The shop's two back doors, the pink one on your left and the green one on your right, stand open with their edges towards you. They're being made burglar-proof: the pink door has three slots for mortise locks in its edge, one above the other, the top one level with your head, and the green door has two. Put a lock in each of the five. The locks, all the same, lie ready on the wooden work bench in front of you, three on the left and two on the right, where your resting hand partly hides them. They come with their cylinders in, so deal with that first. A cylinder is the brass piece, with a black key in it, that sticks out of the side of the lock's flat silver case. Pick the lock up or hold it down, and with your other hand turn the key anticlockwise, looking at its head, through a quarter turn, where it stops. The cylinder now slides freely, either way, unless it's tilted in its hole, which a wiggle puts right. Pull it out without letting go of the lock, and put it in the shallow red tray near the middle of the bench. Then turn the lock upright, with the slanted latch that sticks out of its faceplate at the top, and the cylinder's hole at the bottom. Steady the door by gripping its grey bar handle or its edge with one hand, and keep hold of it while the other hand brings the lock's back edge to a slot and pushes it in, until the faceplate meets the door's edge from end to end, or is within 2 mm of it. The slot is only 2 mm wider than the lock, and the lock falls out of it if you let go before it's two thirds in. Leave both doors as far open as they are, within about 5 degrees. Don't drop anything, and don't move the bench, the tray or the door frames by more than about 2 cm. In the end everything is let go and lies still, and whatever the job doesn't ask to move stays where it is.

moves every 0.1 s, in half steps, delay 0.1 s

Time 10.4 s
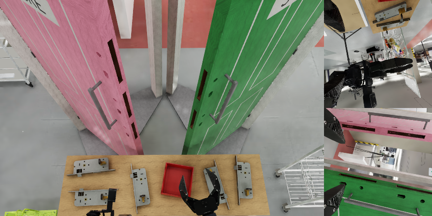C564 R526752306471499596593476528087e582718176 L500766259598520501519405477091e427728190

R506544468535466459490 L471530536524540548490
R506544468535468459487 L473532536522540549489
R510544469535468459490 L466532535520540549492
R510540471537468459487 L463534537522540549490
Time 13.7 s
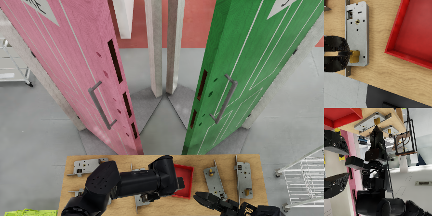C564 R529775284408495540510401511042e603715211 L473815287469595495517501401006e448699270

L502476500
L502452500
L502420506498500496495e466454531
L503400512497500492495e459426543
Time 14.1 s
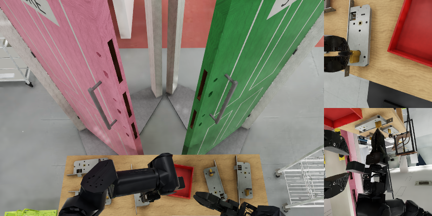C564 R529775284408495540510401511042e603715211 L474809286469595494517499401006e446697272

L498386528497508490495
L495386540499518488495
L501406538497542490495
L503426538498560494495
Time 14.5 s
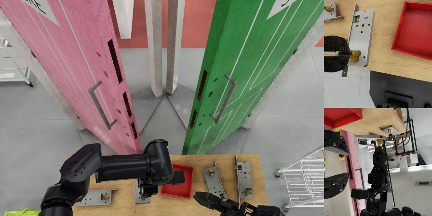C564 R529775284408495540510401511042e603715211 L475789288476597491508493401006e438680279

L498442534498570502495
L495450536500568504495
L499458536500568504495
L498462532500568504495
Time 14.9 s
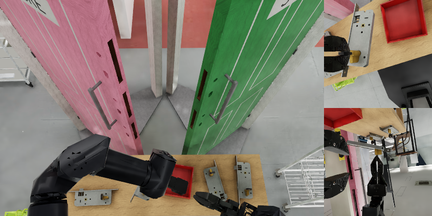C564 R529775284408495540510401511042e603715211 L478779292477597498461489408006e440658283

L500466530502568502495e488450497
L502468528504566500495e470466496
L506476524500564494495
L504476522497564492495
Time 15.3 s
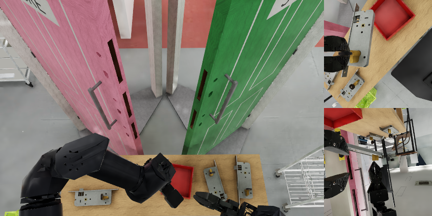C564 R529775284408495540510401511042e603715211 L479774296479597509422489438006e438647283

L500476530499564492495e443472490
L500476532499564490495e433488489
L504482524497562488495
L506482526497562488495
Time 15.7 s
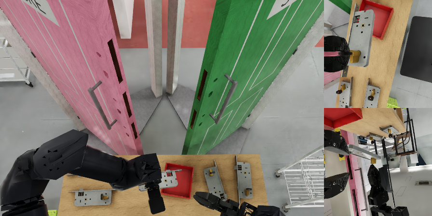C564 R529775284408495540510401511042e603715211 L481770299492599512402494482006e429641281

L505482536499562488495e463496491
L505484536499562486495e463506493
L510486531499560484495
L514484527499562484495
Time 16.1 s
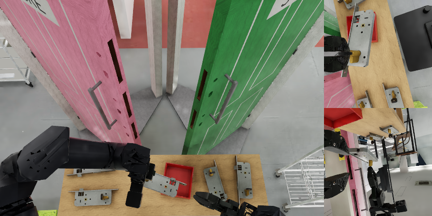C564 R529775284408495540510401511042e603715211 L482768302506599508404504529006e423640279

L512484531499562486495e498510502
L510488531499562486495e500520504
R479498510 L518490529497562482495
R459498517 L518488525497562484495
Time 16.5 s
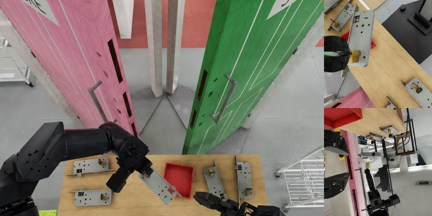C564 R528775284408496540509401512042e603715211 L484766306519598499429515569006e424641280

R438492527 L516490527499562484495
R428492531 L518492525499562482495e504522506
R424490534 L516494525497562482495e502528506
R424492536 L520494525497560482495
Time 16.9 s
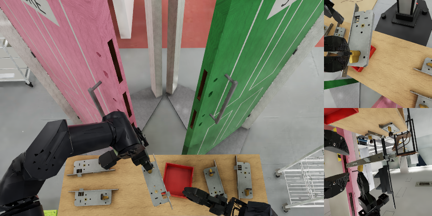C564 R516775290408496540509401512042e598719212 L486765310526595485469523592006e427644281

R436492531 L518496525499550486495
R448492526 L511500517499540490495
R473498514 L505502510500520494495e500518502
R490498505 L502500506e494512500
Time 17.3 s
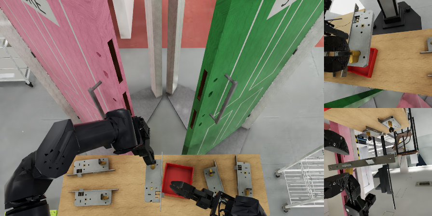C564 R504774295408495540510401511042e592723215 L488765314528593474502526597006e429648282

L508496501
L506494504
L504494504
L504496504
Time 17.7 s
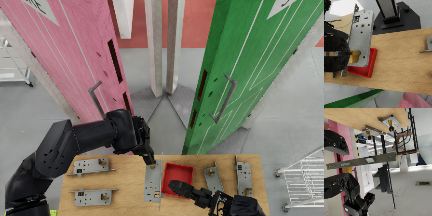C564 R503774295408495540510401511042e591723216 L488765314528592474503526596006e429649282

L504496502
hold
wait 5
R492498505507500487500
R485496509512498477500
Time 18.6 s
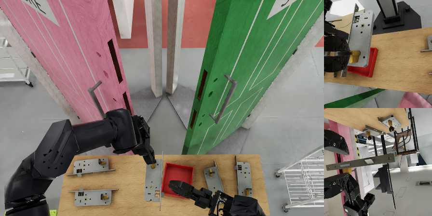C564 R503774295408497540508401511042e591723215 L489764314529592474504526596006e428649282

R473490512514498479500
R467492516515498481500
R463494515509500491489
R463494515504500500489
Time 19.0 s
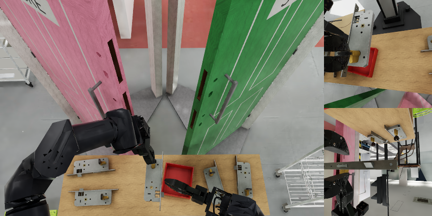C564 R498774298408507539493400502041e592723213 L489764314529592474504526596006e428649282

R477500508500500500460
R492500505500500500465
R498500502500500500476
R498500500500500500481
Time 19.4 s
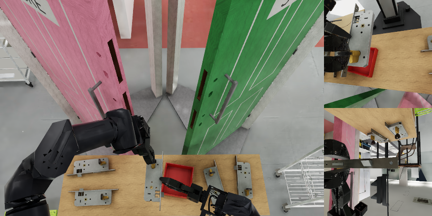C564 R494774299408507539493400502020e590724214 L489764314529592474504526596006e428649282

R498500500500500500481
R498500502500500500481
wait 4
L500500498508486499495
L498502496516474501495
L495498492520464499495
L495498492524458496495
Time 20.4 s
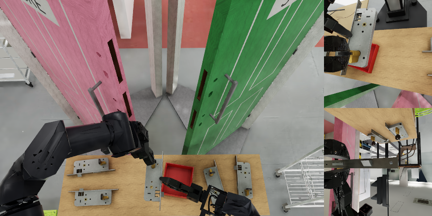C564 R494774300408508540492400502020e590724214 L488765314531594486490518598006e423647280

R500496498 L495498492522450494495
R500496498 L493498492520446495495
L496500494510438497495
L498502496498432500495
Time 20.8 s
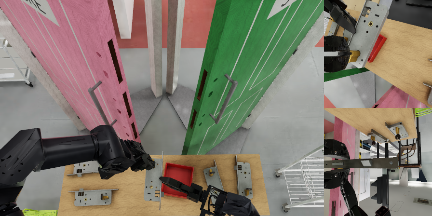C564 R494774300408507540493400502020e590724214 L488764313534593512454505589006e410649276

L498502500494430502495
L498502500496430502495e477550492
L498504500496430500495e477556490
L498504498496428498495
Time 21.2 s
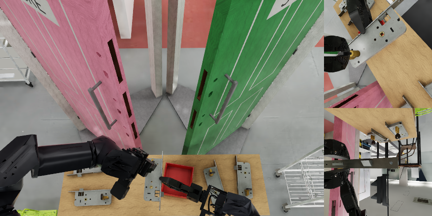C564 R494774300408507540493400502020e590724214 L487764313523594525416506554006e406656275

L498504498496432500495
L496504498494436502495
L498504498496450502495
L500504498498462502495
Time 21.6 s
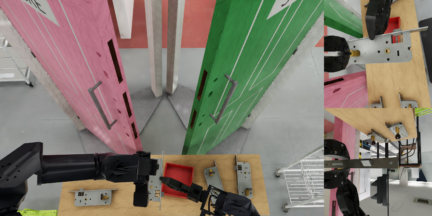C564 R494774300408507540493400502020e590724214 L487764313509595530401507509006e405664274

L498496498498482500495
L496486500500498500495e492506495
L496474504
L496468504502502502495
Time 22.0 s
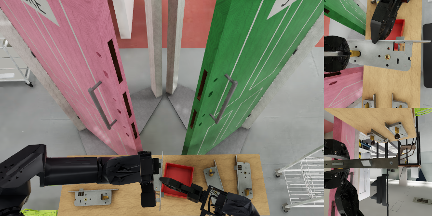C564 R494774299408507539493400502020e590724214 L487762313506595529400507497006e405667274

L496464502
L494464502
L494480500
L496494500
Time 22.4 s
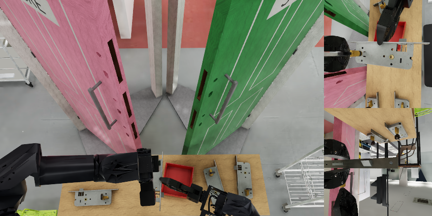C564 R494774299408507539493400502020e590724214 L487756313506595530400507498006e404664273

L496504496
L496504496
L496504496
L496504496
L496504498
L498504498
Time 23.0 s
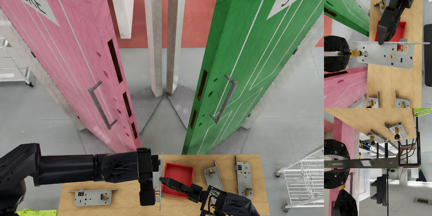C564 R494774299408507539493400502020e590724214 L487755313506595530400507498006e404664273

hold
hold
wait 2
R522500500
R546502499
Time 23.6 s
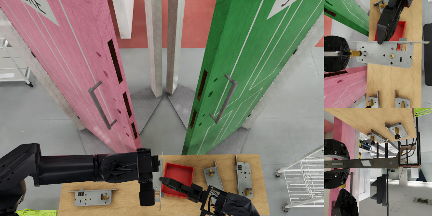C564 R495774299408507539493400502020e591723214 L486755313505595530400506498006e404664273

R578504498
R594504495496502502490
R608500496484506505490
R610494498477510510490
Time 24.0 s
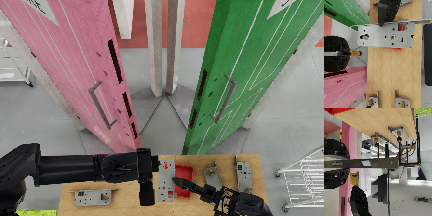C564 R510774299408506540495400504020e597719214 L486755313505595530400506498006e404664273

R616488498469516514490 L511524491498494500495
R620488497463518517490 L523548482496488500495
R618490493465516515490 L541584463492484503495
R612490496467516512490 L551602454490478505495
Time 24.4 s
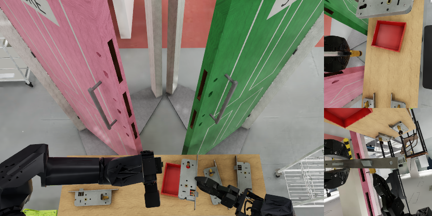C564 R533770298412506548508404526020e606713212 L489761312503595530401506491006e409669275

R588492496473512510490 L558616446488478505495
R568496495478508508490 L556616448490478505495
R536498495488504505490 L547614454492480503495e575596482
R512502497 L543612459492482503495e568592471
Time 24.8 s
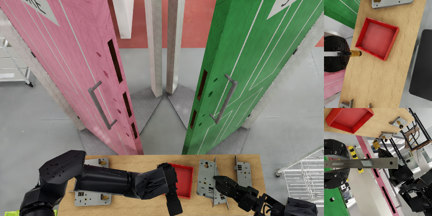C564 R549768298416509554517410541020e610708212 L500783304496597524403502475006e424684276

R500500496 L526608470492486503495
L521602480496494500495
L503588492
L499574492
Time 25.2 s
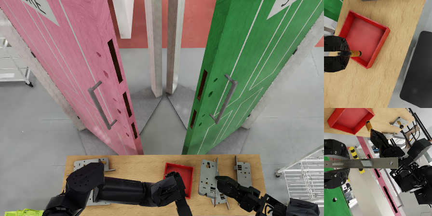C564 R550769298416509554517411542020e611708212 L505804299493598521406501467006e435698271

L500550498e514536475
L500536498e508532477
L502520496498498500520
L502506498500498500520
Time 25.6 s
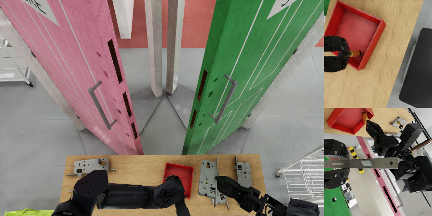C564 R549768298416509554518411542020e611708212 L504814298492598521406500467006e438704267

L506498500500500498517
L502500500498500498508
L502500500
hold
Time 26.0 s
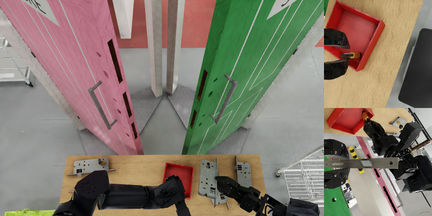C564 R549768298416509554518411542020e611708212 L505814298493598520406500467024e438704267

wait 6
L500472500
L500444500
L493408511501494490500
L479388518499486482500
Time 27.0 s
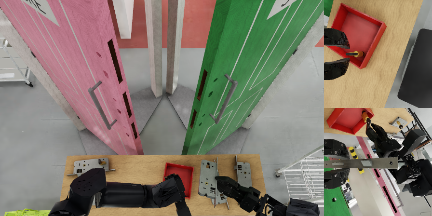C564 R549768298416509553518411542020e611708212 L504807298494598519406501466025e433702267

L448398534496470466500e368476480
L435414543494458450500e344486447
L413434542490450445500
L419436538490452445500
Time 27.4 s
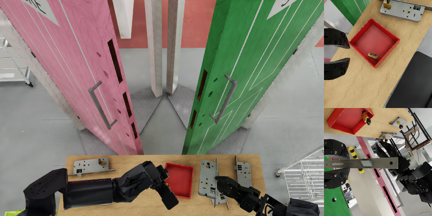C564 R549768298416509553518411542020e611708212 L494788305517597517420523445025e409697262

L417436542490452447506
L417436542490452447506
R475498514488506505490 L413436544490452447507
R452498526479510512490 L413438542490452447500
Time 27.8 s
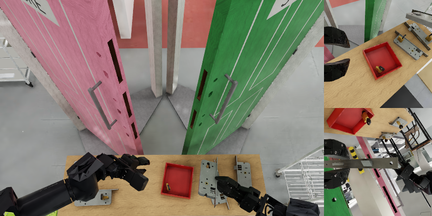C564 R549769299417510554518412543020e610708211 L479774313548585521457544421029e386691246

R418492536467514518490 L409442545490452447500
R401498541459518521490 L409444545490452449500
R387490544458520525490 L407446545490452449500
R381490543456518525490 L413446542490452447500
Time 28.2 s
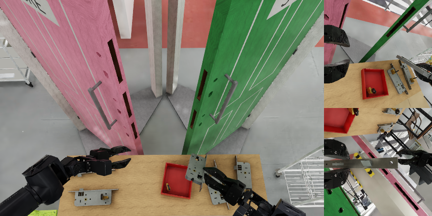C564 R535769308423515562535428560020e606712207 L463760323569562537505546412032e375685232

R379486545456518525490 L409450541488452449506
R379484547456518527490 L413450538488454449506
R379480549456518527490 L415448542488454447508e494506466
R382478553456518525490 L419450542488454447505e498510470
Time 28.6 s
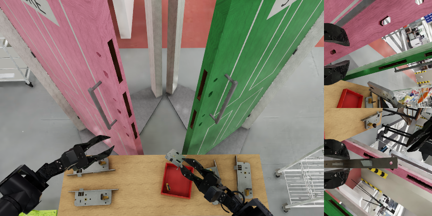C564 R514770318430525568556459572020e595720205 L446747333573537558550529418037e372682225

R382476553458518525490 L436458551490458451500
R382476555460518525490 L452466560491462457500
R397482552471514520490 L499484562494478472500
R411486551481508513490 L532500558499492488500
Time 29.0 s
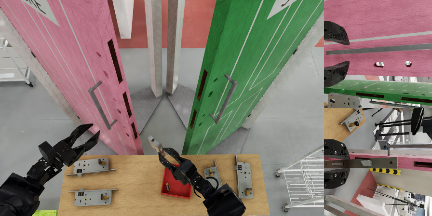C564 R493769329436535568571492570020e579729211 L433739344563519576577503436041e373686222

R437504543488502507490e460506561 L546504555502498496494
R451508538e480498558 L542504551502500498494
R473504520 L526502530500502500460
R484496505 L513500509500502500462
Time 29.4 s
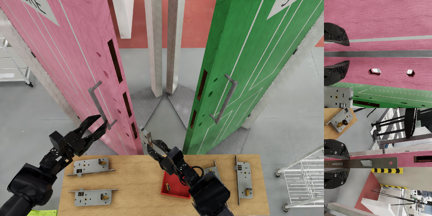C564 R483770338437538568573500568020e570730221 L440740354561517577578500438033e378693228

R488492497 L504500500500500500472
R488490499 L502502500500500500487
R488490499 L502502500500500500487
R488490499 L502502500500500500487
